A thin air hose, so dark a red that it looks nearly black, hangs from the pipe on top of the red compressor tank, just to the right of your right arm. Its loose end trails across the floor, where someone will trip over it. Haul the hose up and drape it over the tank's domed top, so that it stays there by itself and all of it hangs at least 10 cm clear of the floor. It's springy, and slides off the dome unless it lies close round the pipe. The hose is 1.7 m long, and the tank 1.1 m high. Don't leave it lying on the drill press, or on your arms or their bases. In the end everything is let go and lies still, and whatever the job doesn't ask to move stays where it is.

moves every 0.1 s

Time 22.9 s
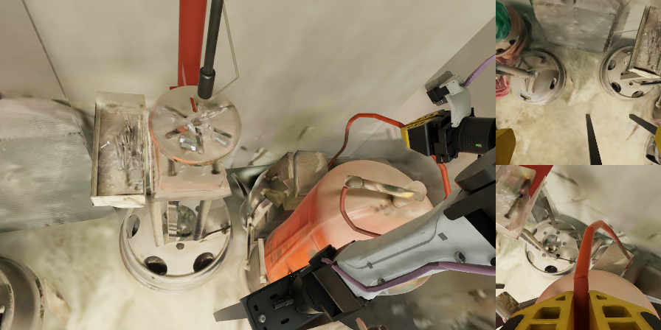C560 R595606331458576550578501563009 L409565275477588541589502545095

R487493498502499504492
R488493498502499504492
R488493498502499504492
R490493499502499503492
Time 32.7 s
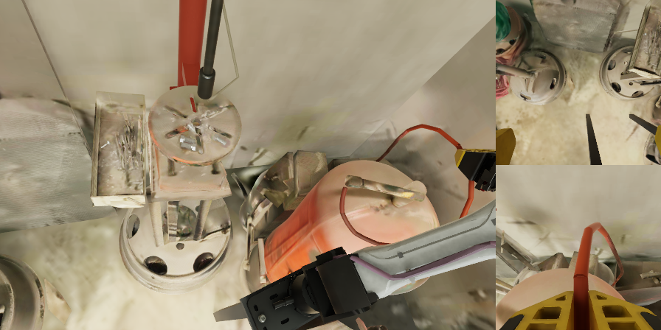C560 R634617330469556577595514528009 L409565275477588541589502545095

R500493502504500503492
R500494502504500503492
R500495501503500502492
R499496501
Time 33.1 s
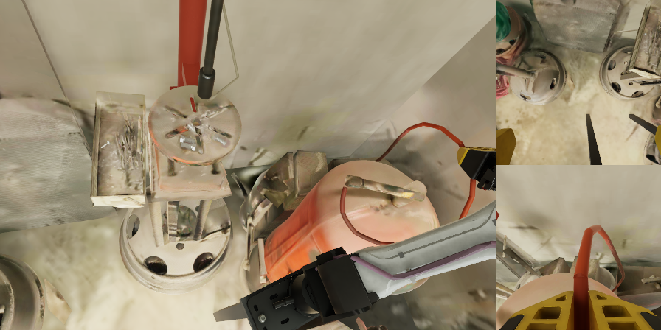C560 R635615331468553579595515529009 L409565275477588541589502545095

R499498500
hold
hold
hold
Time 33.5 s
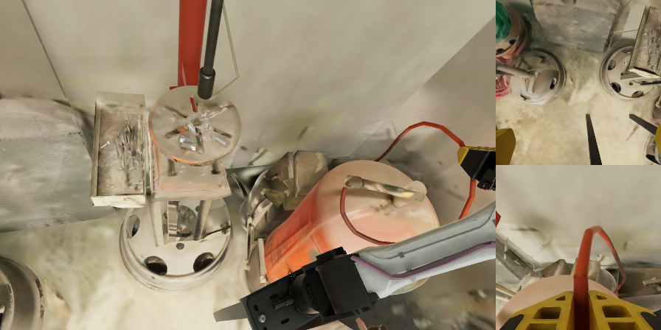C560 R634615331468552579595515529009 L409565275477588541589502545095

hold
R500500500500501500509
hold
hold
hold
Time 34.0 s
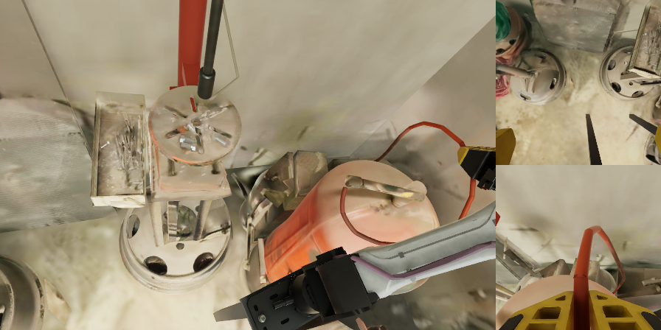C560 R635615331468552579595515529009 L409565275477588541589502545095

hold
hold
hold
hold
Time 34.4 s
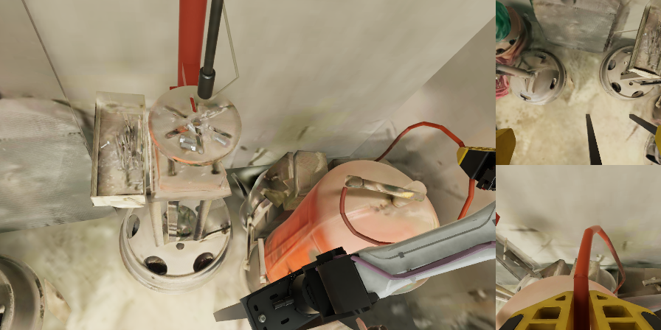C560 R635615331468552579595515528009 L409565275477588541589502545095

hold
hold
R500498500
R500498500
R500498500
hold
hold
R500498500
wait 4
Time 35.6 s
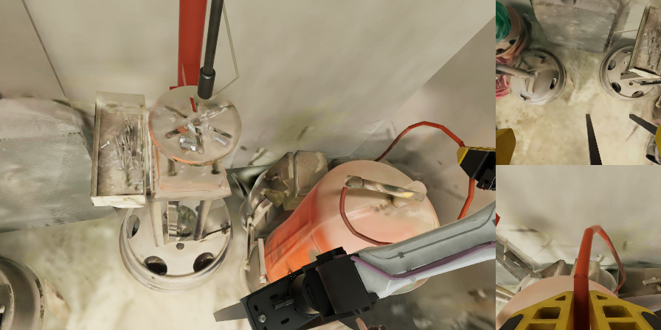C560 R634615331468552579595516528009 L409565275477588541589502545095

hold
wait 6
R500501499498502507500
R500502498496505513500
R500503498494508519500
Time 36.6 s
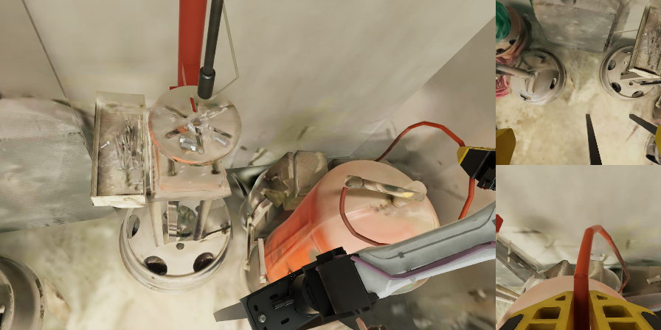C560 R634614330467552579594520526009 L409565275477588541589502545095

R501505498493509523500
R501508498493510525500
R500512498493510528500
R498514498492511529500
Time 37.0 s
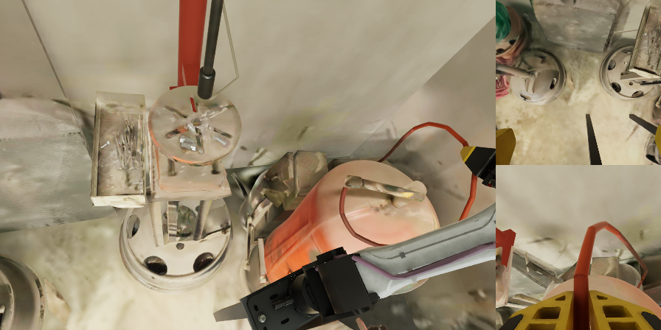C560 R634613330465550579591539515009 L409565275477588541589502545095

R499513499492511529500
R499512499492511529500
R499511499493511529500
R499511498493511530500
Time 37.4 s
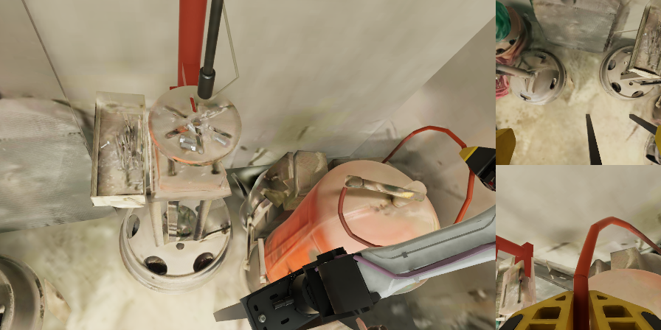C560 R634614329462547580581558504009 L409565275477588541589502545095

R498511498493511530500
R499510500495508524500
R498509500496505517500
R498508501498503512500
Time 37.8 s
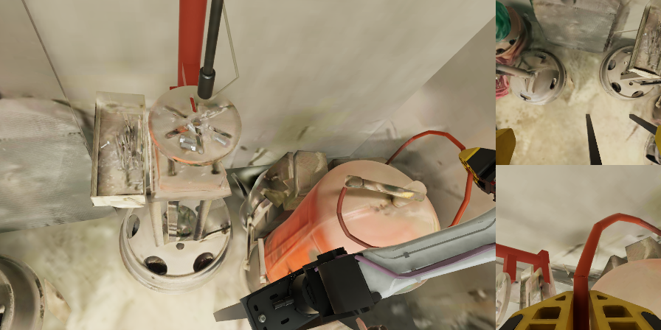C560 R635614329461545580571570496009 L409565275477588541589502545095

R499508501499502510500
R499508501499501509500
R499509501499501508500
R499509501499501507500
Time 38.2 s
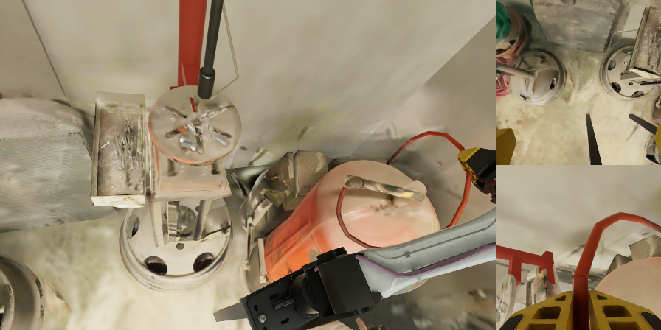C560 R635616329459543580567574494009 L409565275477588541589502545095

R498505500499501504500
hold
hold
hold
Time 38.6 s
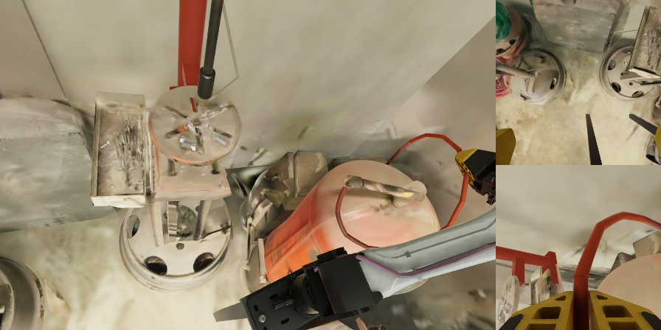C560 R634616329459543580565576493009 L409565275477588541589502545095

hold
R499508488504501499490
R498517476508503497491
R498520472509504496493
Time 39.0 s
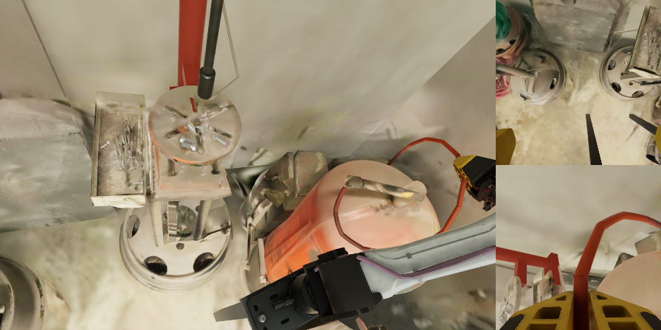C560 R634619325460539583563578494009 L409565275477588541589502545095

R499524469511504493495
R500524471512503490495
R498523475511501490492
R495527473510501490492
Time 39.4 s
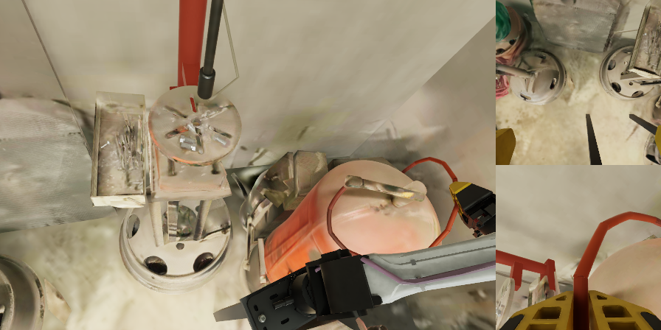C560 R634625315468532589565576497009 L409565275477588541589502545095

R492528471508501490492
R491523476507501492492
R489526474505501493492
R486528473503501493492
